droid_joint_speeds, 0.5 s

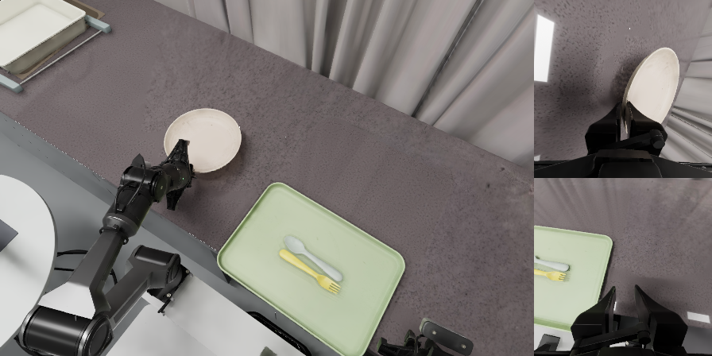R joints 64 34 -31 -34 68 60, 165 -233 91, 62 10 -77, 16 -99 0, 29. L joints 21 49 -32 -2 41 -88, 214 367 70, 54 20 -81, 77 26 58, 5. Camera -14 -10 802, 38 26 -89, 55 -83 0

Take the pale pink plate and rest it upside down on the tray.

[-0.10, 0.16, -0.21, 0.17, -0.05, -0.45, 0.70, -0.26, 0.11, -0.01, -0.01, -0.29, 0.26, 1.00]
